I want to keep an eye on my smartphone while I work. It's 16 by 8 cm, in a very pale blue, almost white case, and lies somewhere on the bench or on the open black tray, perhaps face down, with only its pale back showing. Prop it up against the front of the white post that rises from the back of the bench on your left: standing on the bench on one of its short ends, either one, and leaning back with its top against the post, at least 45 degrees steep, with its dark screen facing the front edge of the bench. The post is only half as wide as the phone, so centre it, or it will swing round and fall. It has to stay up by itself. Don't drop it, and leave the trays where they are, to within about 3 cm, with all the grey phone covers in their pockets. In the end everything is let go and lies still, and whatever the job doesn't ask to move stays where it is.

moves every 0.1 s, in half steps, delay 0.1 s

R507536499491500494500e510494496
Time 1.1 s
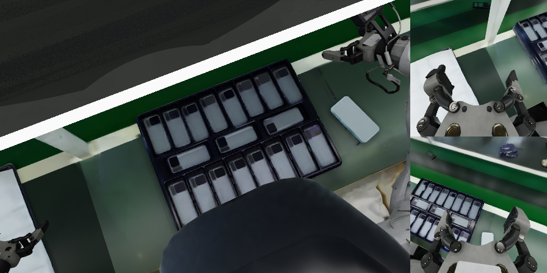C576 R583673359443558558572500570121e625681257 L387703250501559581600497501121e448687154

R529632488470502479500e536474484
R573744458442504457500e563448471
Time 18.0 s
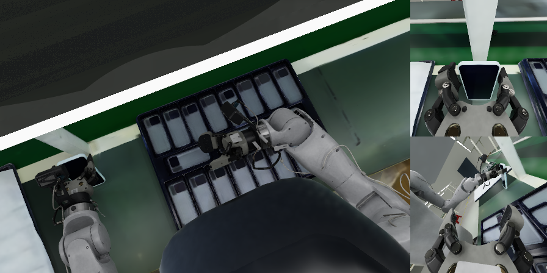C576 R498698288406494466472570566104e610693251 L407720289465536586592499538087e463694163

Re491506490 L497504512
Re491508490 L497504514
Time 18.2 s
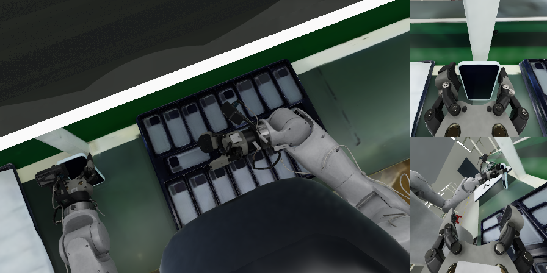C576 R498699288406495466472570566104e609693250 L407720290465536586592499538087e463694163

L495506513
L495504513
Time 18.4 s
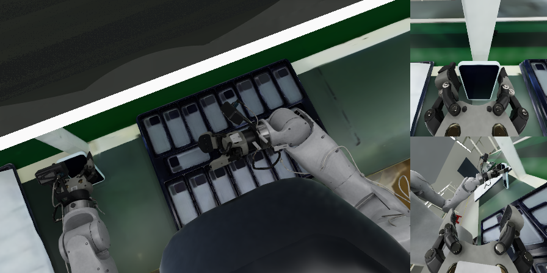C576 R498698288406494466472570566104e609694250 L406720291465536586592499538087e462694165

L497504512
L499502508
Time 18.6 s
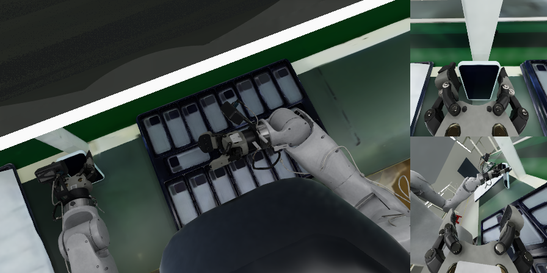C576 R498698288406494466472570566104e609694250 L406721292465536586592499538087e462694166

hold
hold
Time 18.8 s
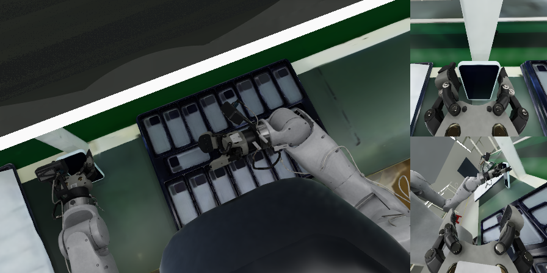C576 R498698288406495466472570566104e609694250 L406721293465536586592499538087e462695166

hold
hold
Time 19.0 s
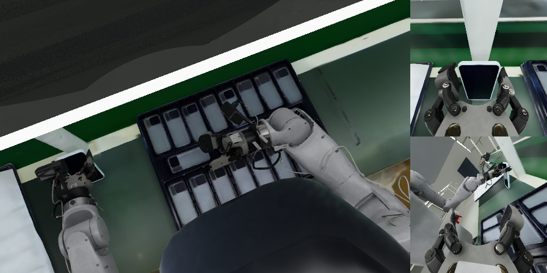C576 R498698288406495466472570566104e608694249 L406721293465536586593499538087e462695166

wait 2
L500504504
L500508506500498500490
L499510508
